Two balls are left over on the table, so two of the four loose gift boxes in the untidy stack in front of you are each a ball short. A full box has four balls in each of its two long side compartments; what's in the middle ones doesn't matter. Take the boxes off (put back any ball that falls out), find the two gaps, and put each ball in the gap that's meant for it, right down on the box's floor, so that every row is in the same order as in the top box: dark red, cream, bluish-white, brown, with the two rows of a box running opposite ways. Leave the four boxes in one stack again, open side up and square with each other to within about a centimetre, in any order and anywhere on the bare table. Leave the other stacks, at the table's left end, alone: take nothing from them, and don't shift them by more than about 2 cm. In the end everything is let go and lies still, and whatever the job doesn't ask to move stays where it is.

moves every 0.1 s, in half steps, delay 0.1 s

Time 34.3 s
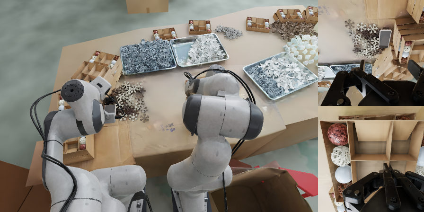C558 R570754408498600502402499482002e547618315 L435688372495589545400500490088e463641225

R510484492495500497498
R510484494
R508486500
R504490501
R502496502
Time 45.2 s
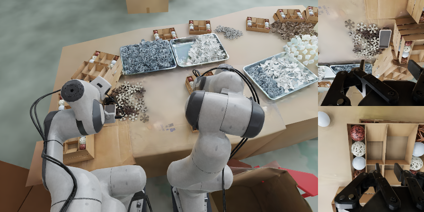C558 R581754407499600499404499473035e549619318 L435688372495589545400500490088e463641225

R502494484
R500496492
hold
hold
R501502504
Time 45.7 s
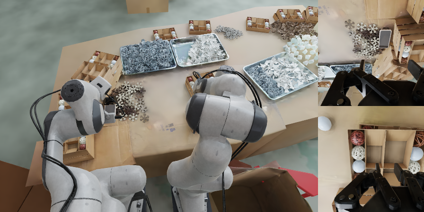C558 R582753404500600500404500472035e549618315 L435688372495589545400500490088e463641225

R501502504
R501502504
R501502504
R501502504
R501502504
R501502504
R501502504
R499518504
R499532504
R497552503500502500500
R495568503
R491570502
R489568502
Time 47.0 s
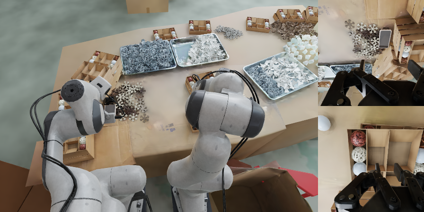C558 R583759404501600499404501473035e549620319 L435688372495589545400500490088e463641225

R487560501
R487554501
R489536502
R489522502
R491508502
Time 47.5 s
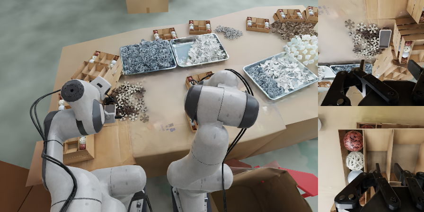C558 R582769404502600499403501474035e549623327 L435688372495589545400500490088e463641225

R491502502
R491500502503500505464
R493502503502500502464
R496502499502500502467
R498502498500500500477
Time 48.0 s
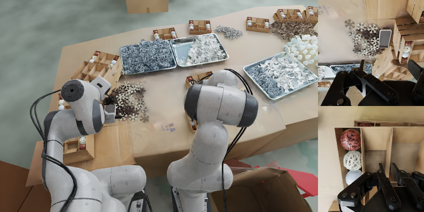C558 R581770405500600500404500474017e549623328 L435688372495589545400500490088e463641225

R501502496500500500487
R503502497
R501484496
R501468496
R501434496
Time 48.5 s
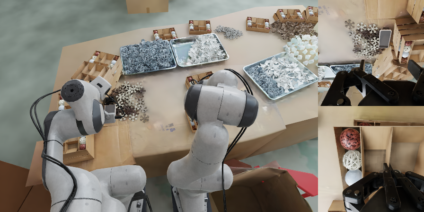C558 R581770405500600500404500474002e549623327 L435688372495589545400500490088e463641225

R501402496
R499392494
R502394492
R504424491
R505452489496504499498
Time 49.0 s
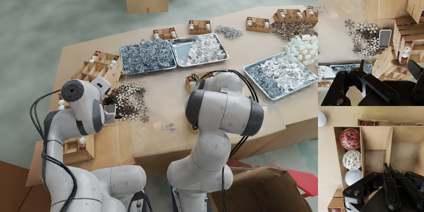C558 R581758406499600501404500471002e549620319 L435688372495589545400500490088e463641225

R505476489495506497498
R506488489495504497498
R506490491495504497498
R506490491495504497498
R504488493497504497498
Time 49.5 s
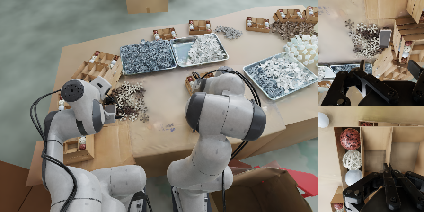C558 R581754405499600501404500472002e549619316 L435688372495589545400500490088e463641225

R502488498
R500490502
R497492503
R497498503
R497500503
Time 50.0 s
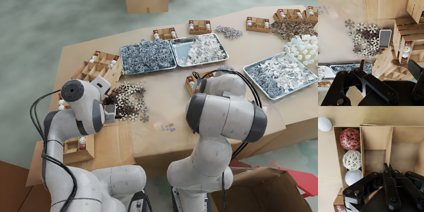C558 R582753404500600500404500474002e549618315 L435688372495589545400500490088e463641225

hold
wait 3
R502502521
R501502541
R503502568
R502506591
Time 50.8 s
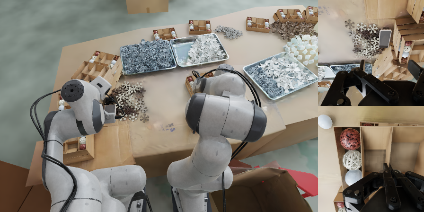C558 R582752407501600500404501473002e549619316 L435688372495589545400500490088e463641225

R501512598
R497516606
R496518610
R495518614
R496518585
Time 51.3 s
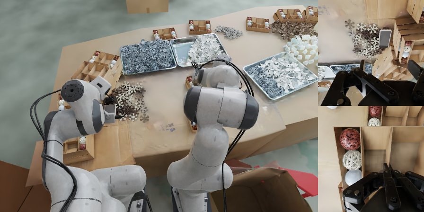C558 R583750422502600500404502473002e548623326 L435688372495589545400500490088e463641225

R495518587
R494518591
R494516603
R492516582
R493520587
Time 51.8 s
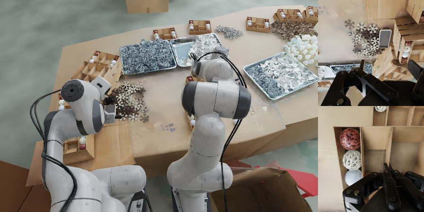C558 R583750437503600500404503473002e548629337 L435688372495589545400500490088e463641225

R495522589499500506498
R496520602501500506498
R496520583501502506498
R497522585500502508498
R498524584500502508498
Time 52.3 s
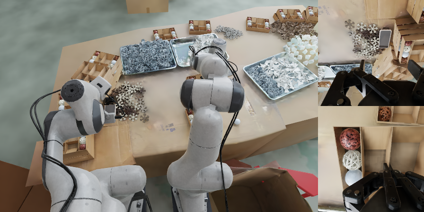C558 R583750451504600500404503472002e548636346 L435688372495589545400500490088e463641225

R497522585500502508498
R497522579500502508498
R495524558500502508498
R494534546500502508498
R495542534500502508498
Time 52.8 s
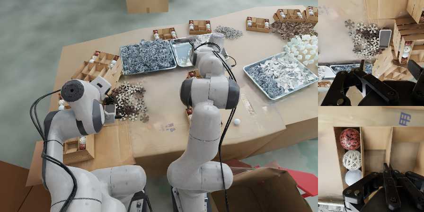C558 R584750462504600499404504472002e549644354 L435688372495589545400500490088e463641225

R492546529502502509498
R492546525502502509498
R491538521502502511498
R492536519502502509498
R493536515502502509498
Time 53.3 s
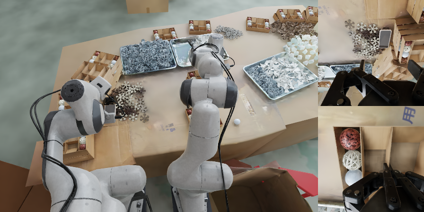C558 R584754465504600498404504472002e550648357 L435688372495589545400500490088e463641225

R491538512502502509498
R492538510502502509498
R492534510504502509498
R491528512504502509498
R491524512504502509498
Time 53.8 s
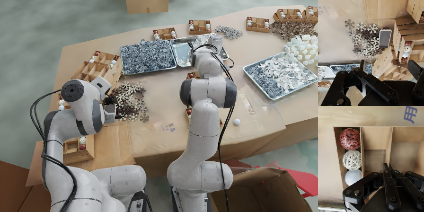C558 R584757465504600497404503472002e550649358 L435688372495589545400500490088e463641225

R491522514506502510498
R491522512504502509498
R491522512504500509498
R495520511505500507498
R498514508
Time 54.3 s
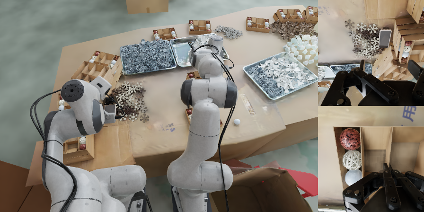C558 R583758466502600498404501473002e551650359 L435688372495589545400500490088e463641225

R499508506
hold
hold
hold
hold
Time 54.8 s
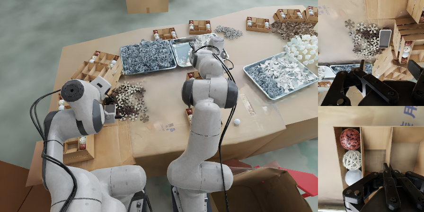C558 R583760467500600500404500473002e552651359 L435688372495589545400500490088e463641225

hold
hold
hold
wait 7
R500500498500500500534
R500500498500500500534
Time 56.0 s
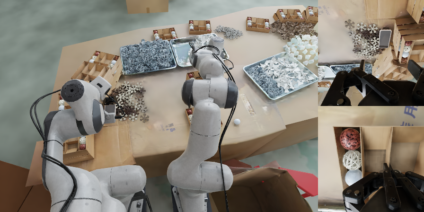C558 R583760467500600500404500472003e552651359 L435688372495589545400500490088e463641225

R500500498500500500532
R501500496500500500522
R501478496500500500512
R501458496
R508420483
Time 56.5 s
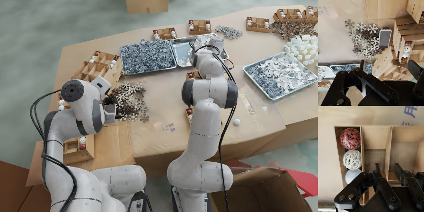C558 R583759467500600500404500473035e552650359 L435688372495589545400500490088e463641225

R515392469
R529410441496502499513
R541440417496502499513
R547476398494502499511
R537500408494502501500
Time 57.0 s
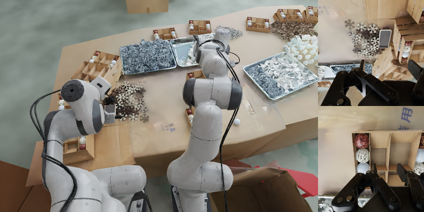C558 R589744462500600501403500474048e552642352 L435688372495589545400500490088e463641225

R536508410496500499510
R538508410498500500510
R544508403498500498508
R537502418
R537504416500500498509
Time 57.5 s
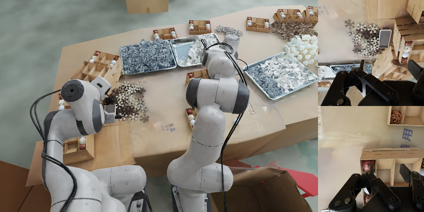C558 R596746449499600500403499476058e554637346 L435688372495589545400500490088e463641225

R537508414500500498509
R543512407500500498510
R534510421
R536514420
R536518420
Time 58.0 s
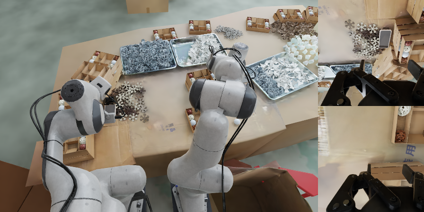C558 R604748437499600500403498477067e555632340 L435688372495589545400500490088e463641225

R542524413
R532520427
R534522428
R535526426
R538532420
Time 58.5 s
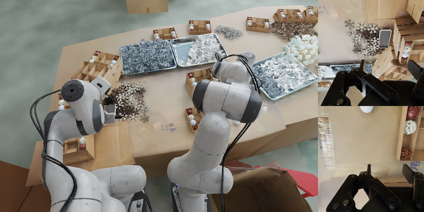C558 R612753424499600499403499477067e558629336 L435688372495589545400500490088e463641225

R531526433
R531528433
R531528433
R537534426
R528526439
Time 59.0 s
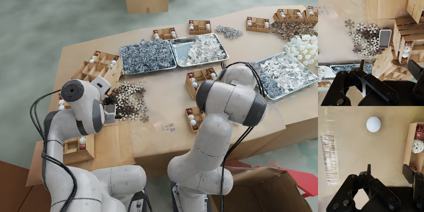C558 R619760411500600499403499476067e560629334 L435688372495589545400500490088e463641225

R528526439
R525524444
R524522448
R523520452
R519516459
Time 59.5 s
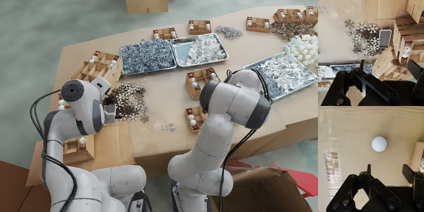C558 R625765402499600499403499477067e562629333 L435688372495589545400500490088e463641225

R512510474
R509508479
R508508483
R508508483
R510508482
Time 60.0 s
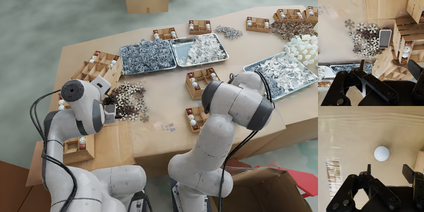C558 R627767397499600499403499476067e564629332 L435688372495589545400500490088e463641225

R510510482
R512510482
R510510484
R508508490
R506506493
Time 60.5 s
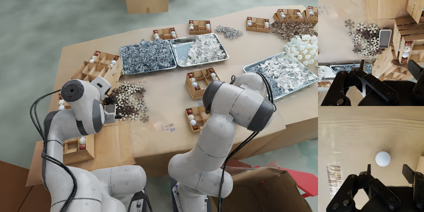C558 R629768395499600499403499476067e565629331 L435688372495589545400500490088e463641225

R503504497
R502504498
R502504498
R502504498
R502504498
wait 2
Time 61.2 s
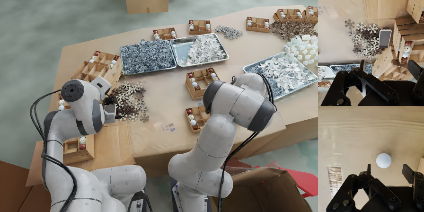C558 R629769394500600500403500476067e565629331 L435688372495589545400500490088e463641225

hold
hold
hold
hold
hold
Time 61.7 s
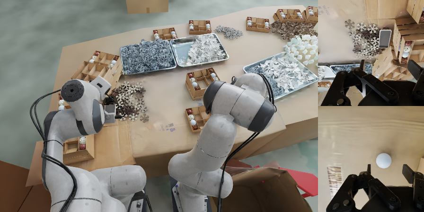C558 R629769394500600500403500476067e565629332 L435688372495589545400500490088e463641225

hold
R502516500
R502534502
R500546502
R500554502
R502552500
R503546503
R505530503
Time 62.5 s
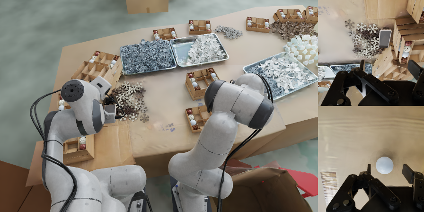C558 R629777394500600500403500476067e567632335 L435688372495589545400500490088e463641225

R505514505
R507502508
R506496510
R506496510500500500460
R506498510500500500460
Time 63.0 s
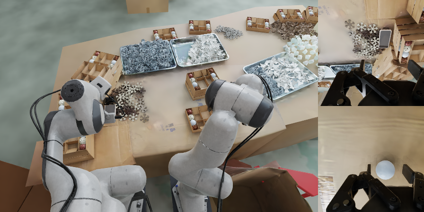C558 R629780393500600500403500476066e568633337 L435688372495589545400500490088e463641225

R505500507500500500460
R503502505500500500460
R500502502498500500460
R500502500498500500463
R500486500498500500463
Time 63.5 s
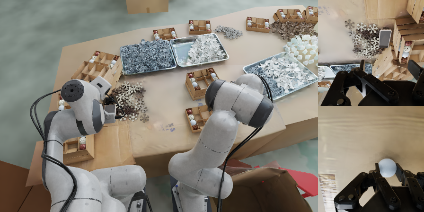C558 R629780394500600500403500476037e568633337 L435688372495589545400500490088e463641225

R500468500498500500463
R498434500
R497404495
R494394490
R490398488
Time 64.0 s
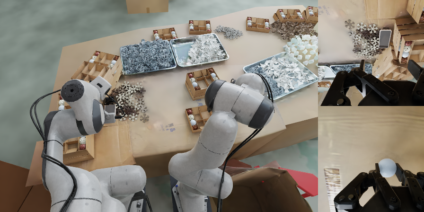C558 R631774396500600501403500475037e567632335 L435688372495589545400500490088e463641225

R487428485
R487458483
R486480480494504501490
R486492479494504501490
R488494479494504499490
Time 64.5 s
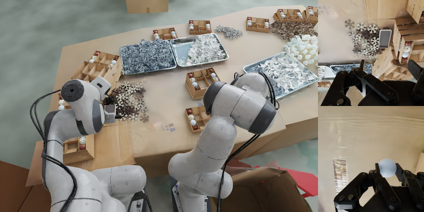C558 R631764397500600502403500475037e565627329 L435688372495589545400500490088e463641225

R490494481494504499490
R489494483
R490492490
R493492492
R497494495
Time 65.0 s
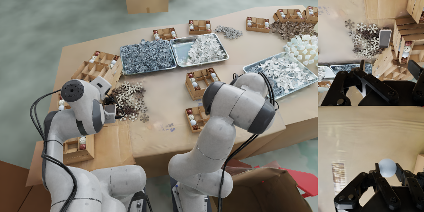C558 R630763395500600499403500476037e564627329 L435688372495589545400500490088e463641225

R498496498
hold
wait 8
R483502511
R465502521
R438502531
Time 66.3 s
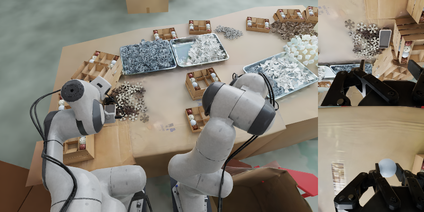C558 R628762394500600499403500476037e563626328 L435688372495589545400500490088e463641225

R420502540
R411500540
R409496539
R412494538
R412494538
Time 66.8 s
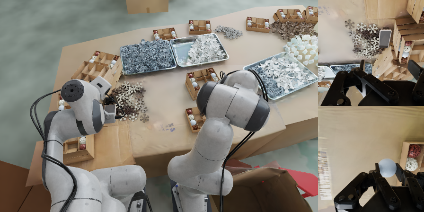C558 R614764402499600498403499476037e559626329 L435688372495589545400500490088e463641225

R437494527
R441498526
R448500523
R450502524
R454502523
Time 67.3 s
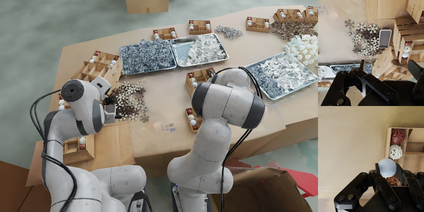C558 R601764408499600497403499476037e555625329 L435688372495589545400500490088e463641225

R461502520
R474500515
R484506509
R492512507
R495518505
